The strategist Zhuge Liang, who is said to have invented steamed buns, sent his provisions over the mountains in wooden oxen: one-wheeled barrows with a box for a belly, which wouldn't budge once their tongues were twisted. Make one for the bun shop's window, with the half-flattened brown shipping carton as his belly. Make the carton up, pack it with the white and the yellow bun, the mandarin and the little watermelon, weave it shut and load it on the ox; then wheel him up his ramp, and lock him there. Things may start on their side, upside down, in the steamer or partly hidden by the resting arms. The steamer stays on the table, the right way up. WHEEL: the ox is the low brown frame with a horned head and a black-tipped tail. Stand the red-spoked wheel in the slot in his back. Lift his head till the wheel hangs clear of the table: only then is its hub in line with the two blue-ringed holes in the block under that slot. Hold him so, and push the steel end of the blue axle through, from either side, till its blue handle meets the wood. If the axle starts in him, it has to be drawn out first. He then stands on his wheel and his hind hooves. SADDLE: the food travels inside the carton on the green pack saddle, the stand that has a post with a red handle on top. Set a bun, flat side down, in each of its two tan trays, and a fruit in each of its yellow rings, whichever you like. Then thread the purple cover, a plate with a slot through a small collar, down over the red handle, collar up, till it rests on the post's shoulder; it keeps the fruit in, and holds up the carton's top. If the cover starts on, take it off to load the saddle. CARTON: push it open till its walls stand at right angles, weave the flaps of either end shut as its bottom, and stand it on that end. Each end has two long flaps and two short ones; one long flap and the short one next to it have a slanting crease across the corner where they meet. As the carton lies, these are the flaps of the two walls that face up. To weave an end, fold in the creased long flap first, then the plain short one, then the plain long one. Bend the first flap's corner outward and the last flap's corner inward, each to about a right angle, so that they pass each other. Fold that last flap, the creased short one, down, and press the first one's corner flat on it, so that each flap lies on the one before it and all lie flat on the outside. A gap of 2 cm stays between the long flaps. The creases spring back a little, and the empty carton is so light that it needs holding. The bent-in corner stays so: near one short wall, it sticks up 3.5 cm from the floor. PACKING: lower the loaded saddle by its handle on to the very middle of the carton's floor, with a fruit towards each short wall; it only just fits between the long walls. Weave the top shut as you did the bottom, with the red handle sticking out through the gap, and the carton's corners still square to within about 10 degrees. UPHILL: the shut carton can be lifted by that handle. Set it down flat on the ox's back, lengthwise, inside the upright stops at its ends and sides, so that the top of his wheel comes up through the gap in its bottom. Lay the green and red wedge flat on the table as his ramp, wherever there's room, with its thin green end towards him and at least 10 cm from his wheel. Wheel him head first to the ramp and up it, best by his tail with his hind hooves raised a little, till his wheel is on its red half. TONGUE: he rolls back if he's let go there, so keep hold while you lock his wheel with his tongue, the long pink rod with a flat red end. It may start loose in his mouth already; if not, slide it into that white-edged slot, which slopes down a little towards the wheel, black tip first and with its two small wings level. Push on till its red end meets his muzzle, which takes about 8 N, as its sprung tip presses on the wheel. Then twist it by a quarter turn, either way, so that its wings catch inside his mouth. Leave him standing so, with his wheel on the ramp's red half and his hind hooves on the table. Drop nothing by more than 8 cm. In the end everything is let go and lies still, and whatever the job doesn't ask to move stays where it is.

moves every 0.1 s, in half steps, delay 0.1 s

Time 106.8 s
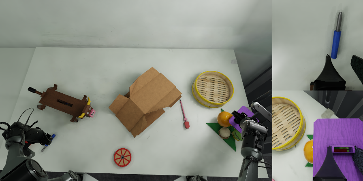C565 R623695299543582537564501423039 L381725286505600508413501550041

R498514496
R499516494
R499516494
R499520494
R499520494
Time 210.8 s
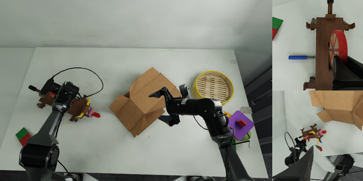C565 R517666307434571526537561430099 L399699333446581521537500593012

hold
L504506501
L506512502
L507516500
L507516500
L504514501
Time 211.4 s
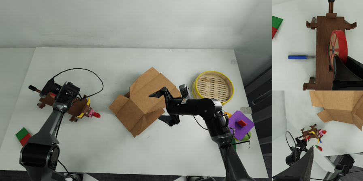C565 R517666307434571526537561430099 L399702332445581521536500593012

L504514501
L504514501
L504516501
L506514502
L504516501
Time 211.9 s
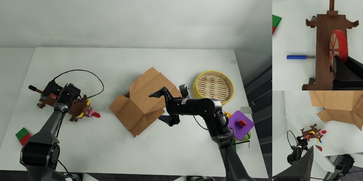C565 R517666307434571526537561430099 L399704333445581522536500593012

L504518501
L504514501
L504508498
L504502498
L504500498
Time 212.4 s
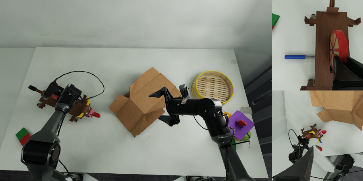C565 R517666307434571526537561430099 L399707333446581521536500593012

L504500501
L504500501
L504500501
L503498499
L503500499
L504500501
L504500501
L503498499
L503498499
L504498501
L504498501
L504498501
L504498501
L504498501
R493504503504498498500 L504508501
R486508503508494496500 L503518499
R473516503516488494500 L500532500
R462524505522482493500 L500544500
R450536509528476491473 L500548500
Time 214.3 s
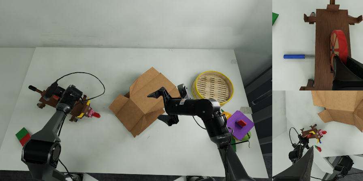C565 R514667308435570528542564436099 L399710333445581521537500593012

R443542509532472488473 L500548500
R438550513534468487485 L498544499
R435554513535468485500 L498538499
R435556513535468485500 L497524501
R435556513535468485500 L497512501
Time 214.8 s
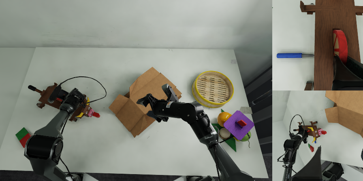C565 R502673309434568530558573463072 L399719333446581522537500593012

R436556512536468483500 L498504499500500500523
R434556510537468485500 L498502499500498500523
R434556510537468485500 L498488499500498500518
R434556510536468486500 L499474497
R434554510536468486500 L499452497
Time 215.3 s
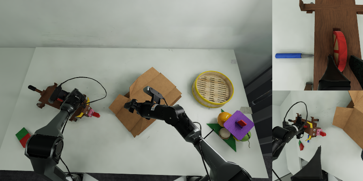C565 R489682311433567532570572496072 L399718333445581522537500593034

R434554508535468485500 L498432496
R434554508535468485500 L498440489498504496500
R434552508535468488500 L498458482495508494500
R433546509537468489500 L497482473490518490506
R430540510540468488500 L494496467486524488506
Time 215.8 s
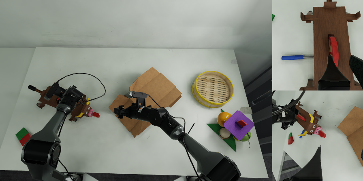C565 R477692312432566532573562529072 L400709332448582524542501591037

R429540511540468488500 L491508457485534487500
R429540511540468488500 L492514455487540486500
R432542511538470487500 L493516451490544486500
R433542509538470487500 L493516451493546485500
R433540509537470489500 L492516448498548489500
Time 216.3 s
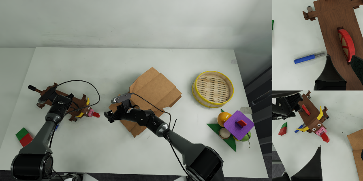C565 R464700313430563532567545559072 L397712322461588527565506575040

R433542509537468489500 L492516448500550493500
R431542508538468487500 L492516445504550498500
R432542507538468487500 L490516444507550500500
R432542507538470487500 L489514449508546503500
R435542506538470487500 L489512456508542506500
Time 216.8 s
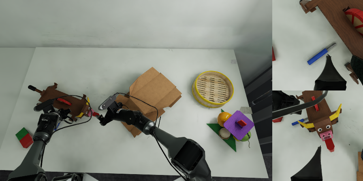C565 R450708315427561531553522582072 L394716310474589538588505548040

R441538505534474490500 L487510469500538507500
R448536505530476492500 L485508480491536506500
R459528503522482493500 L483508486483538503500
R469522503518486495500 L483512483481540499500
R480514501511494495500 L481514482481542496500
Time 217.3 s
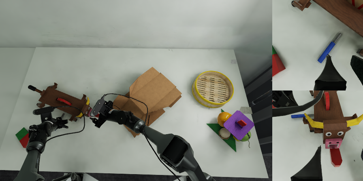C565 R441713317425560530540504592072 L391719304482591538597511521040

R488510499508496496500 L481516482483544493500
R492508497 L481516482488546489500
R494508498 L481514485492546487500
R495510497 L491508492496532488500
R495508497 L492506494502528490500
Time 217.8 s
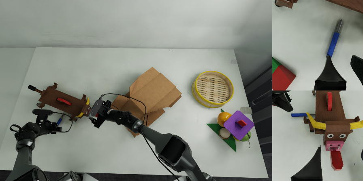C565 R440714317426560530538500593072 L386722300497595532599507489040

R495508497 L490506493506526487500
R495510497 L489506495506528487500
R495510497 L496502499507518490500
R497510498 L497502501507516490500
R497510498 L496502499510516490500
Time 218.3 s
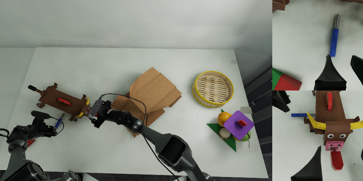C565 R440714317426560530538500593072 L384724298506594534597503474040

R497510498 L494504498510518490500
R497510498 L494502498511516491500
R497510498 L494500501511514491500
R497510498 L498496503510508492500
R497508498 L501496506507502493500
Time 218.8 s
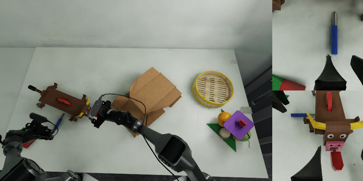C565 R440714317426560531538500593072 L382725296514592537593501463040

R498506499 L503494507506500495500
L503496507503498495500
L504496505503498495500
L504496505502498494500
L504496505503498495500
L504496505503498495500
L504496505
L504496505503498495500
L504496505503498495500
L504496505503498495500
L504496505503496495500
L504496505502496494500
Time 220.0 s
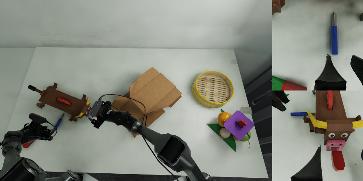C565 R440715316426560530538500593072 L382725297514591539593501462040

L504496505
L502498504
L502498504
L502498504
L502496504
L502496504
L502496504
L502496504
L502496504
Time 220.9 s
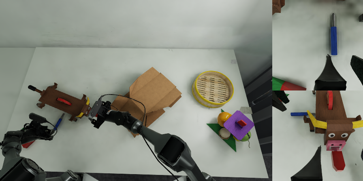C565 R440715316426560530538500593072 L382725297515591539593500463040

L501498503
hold
hold
hold
R493504503 L501508506
R487510505 L502516508
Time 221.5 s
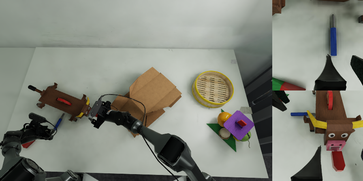C565 R440715317426560530538500593072 L383725297516591539593499463040

R477520508 L504528512
R473526511 L503536514
R480520508 L503532509502500504500
R481518506500498500500 L505530506
R484514506 L505528506501500503500
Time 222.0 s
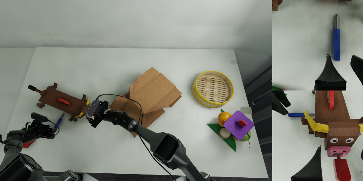C565 R435719319426560531538500592072 L383729299516590540594499465040

R484514506 L505526506
R486514503 L507526505
R491510499 L506518502
R491508499 L506518502
R488508499 L506520502498500503500
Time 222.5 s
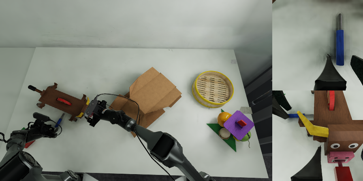C565 R432721320425559531539500592072 L383733301516590541594499466040

R487512501 L506524502
R491512496 L506520499
R496510495 L504514498
R499506494 L505510496
R499502494 L505508496
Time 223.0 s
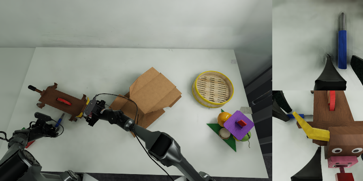C565 R430723321425559531539500592072 L383735302515590540594499466040

R500502493 L505508496
R502502494498498499460 L505508496
R500504493498498499460 L505508496
R502504494498498499460 L505508496
R503504495498498499460 L505508496
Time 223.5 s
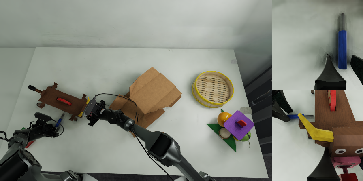C565 R430722321425559531539500592048 L383735302515590540594499466040

R502504494498498499460 L503506495
R503504495498498499460 L502504497
R503504495
R502504494
R502504494
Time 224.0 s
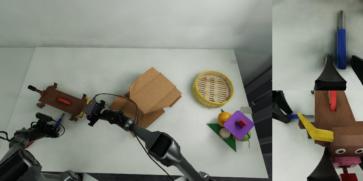C565 R430722321425559531538500592048 L384736301515591540594500466040

R503504495
R503504495
R503504495
R503504495
R502504494
R502504494
R502504494
R502504494
R503504495
R502504494
R501496496498498496490 L500500500500500500461
R499486497496498495490 L500500500500500500461
R498478496496500492490 L502490504501500498475
R498474496494498491490 L502482508499502497488
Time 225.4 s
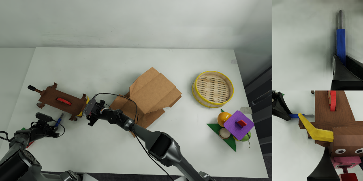C565 R430721321426560530538500592048 L384736301514591540594500466013

R498472496494500491490 L500468514499502497488
R498472496495498489490 L495456521500504500488
R498476496496500492490 L493452524
R499480494496500492490 L492454522
R499484494496500495490 L493460517
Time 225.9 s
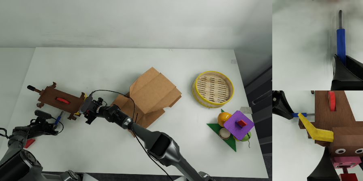C565 R429716321429565529538500592048 L384731304516591539594499465013

R501488496 L493466514
R501492496 L495472511
R501494496 L495474511502504501490
R501494496 L495472511
R501494496 L494468513
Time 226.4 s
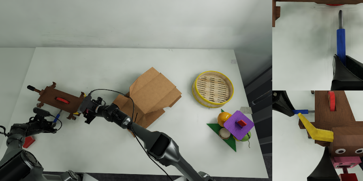C565 R429716321430566529538500593048 L384728306516591538593498464013

R501494496 L493472510
R501494496 L494476508
R501494496 L495480507
R501494496 L494482505
R501494496 L494482505
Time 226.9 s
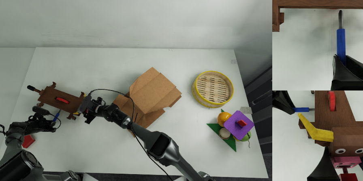C565 R429716321430566529538500593048 L384727306517591538593498464013

R501494496 L494482505
R501494496 L494482505
R501496496 L494482505
R501496496 L495486504
R501498496 L496492502
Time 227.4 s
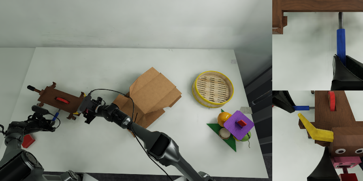C565 R429715321430566529538500593048 L383725307516591539593499463013

R499496497
R499496497
R501498496
hold
hold
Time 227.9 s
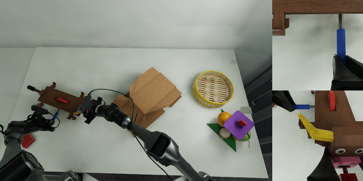C565 R429715321431566528538500593048 L383725307516591539593499463013

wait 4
L502502504
L505504506
L506506509
L508508513
L503508509
L501508506
L499508509
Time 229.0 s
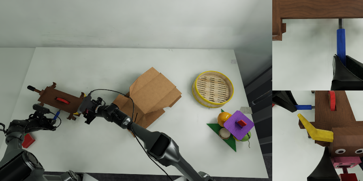C565 R429715321431566528538500593048 L385725308517591539593499462013

L500508514
L502508518
L504508519
L504508519
L501508520
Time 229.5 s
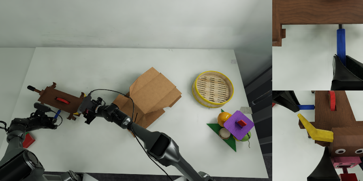C565 R429715321431566528538501592048 L386725310517591539593499462013

L503508524
L503508527
R497496498 L506506531
R495496497 L506506533
R493494493 L507506536
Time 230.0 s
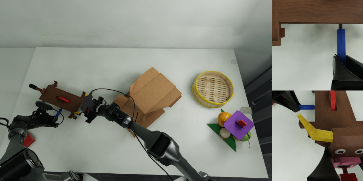C565 R431716323431567529539501592048 L387725313517591537592498462013

R491494489 L507504536503496502490
R489494485 L504504532503496502490
R485496483 L503504531504496501490
R485494480503494499490 L503504534504496501490
R483494479503494499490 L503504534504496501490
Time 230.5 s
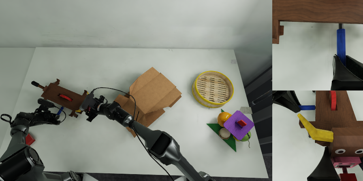C565 R432716324432567530541501591048 L388725316517591537592498462013

R482494477503494499490 L505502535504496501490
R484494481503494499490 L508504527
R489494488 L507504522
R492494494 L503502517
R492494497 L502504511
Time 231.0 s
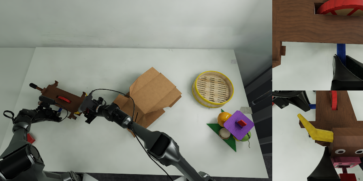C565 R430716322431567528540502592048 L389725319516591538593499463013

R493494495 L502504511
R493494495 L500502510
R492494497 L500502510
R492494497 L502504508
R492494497 L502504508
R494494498 L502504508
R494494498 L502504508
R494494498 L502504508
R494494498 L500502507
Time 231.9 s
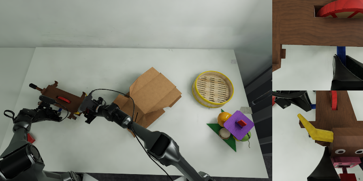C565 R430716321431567528539502592048 L389725320516591538593499463013

R494494498 L501502506
R494494498 L499502504
R494496498 L499502504
R494494498 L499502504
R494496498 L499502504
R494496498 L499502504
R494496498 L499502504
R494496498 L499502504
R494496498
R495496497 L499502502502498501524
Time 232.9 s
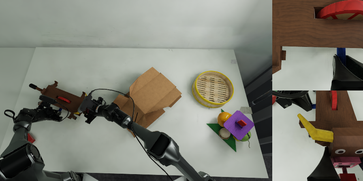C565 R430716322432567528539501592048 L389725320516591538593499463014

R495494497 L499500502500498500524
R497496498 L500500500500500500518
R499496504 L499502494
R505496511 L498502492
R505494513 L498500492
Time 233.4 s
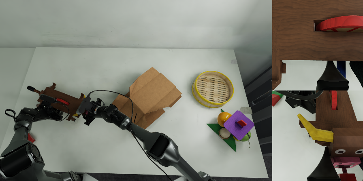C565 R429716319431568527537501593048 L389726322516590540593499464036

R505496513 L498500492
R505496513 L497488486
R505494513 L495476482
R505494513 L492456473
R505496513 L490436466
R505496513 L488436465
R505496513 L490446466
R505496513 L493468471
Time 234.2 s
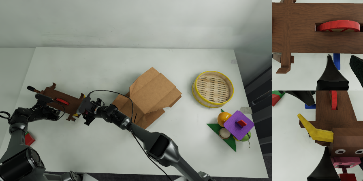C565 R429716319431568527537501593048 L388716320516590541593500464036

R505496513 L495484475
R505496513 L496494478
R505496513 L495494479
R505496511 L497496483
R503496509 L497498486
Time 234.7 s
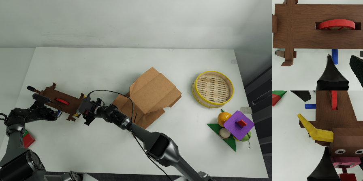C565 R429716319431567527537501593048 L387715318516590540593500463036

R503496507 L499498487
R503496507 L499498487
R503496507 L499498487
R503496507 L499498487
R501496506 L499498487
R501496506 L498498489
R501496506 L500500490
R503496507 L501502496
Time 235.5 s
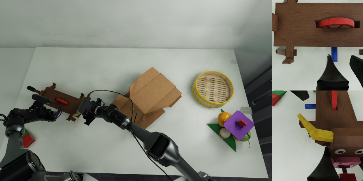C565 R429716319431567527537501593048 L387714317516590540593500463036

R503496507 L502502497
R501496506 L502502497
R501496506 L502502497
R501496506 L502502497
R501496506 L502504497
R501496506 L502504497
R501496506 L502504497
R501496506 L501504498
R501496506 L501504498
R501496506
R504502505
R505510503501502503490
R508514503502500504490
R509516501502502504490
R512514501502502504490 L511496491501502498518
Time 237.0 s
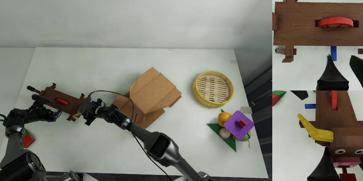C565 R429718320430566527537501593048 L387714317516591539593500463036

R512514501502502504490 L520492485504504498518
R509510501 L542480471509508494509
R508506503 L557470464513512492500
R508504503 L544476475510510492500
R508504503500500500522 L548474473513510492500
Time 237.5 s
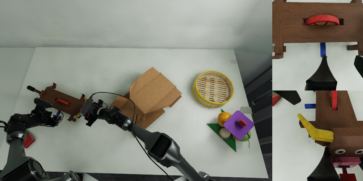C565 R429719319428564528537501593048 L395711310520589542591499458054

R508504503500500500522 L554472467514510490500
R507506500498500499518 L566466461517514490500
R518514495496500495500 L570464459515516489500
R526510491495500494500 L573464458516516491500
R530504489495500494500 L569468460514514490500
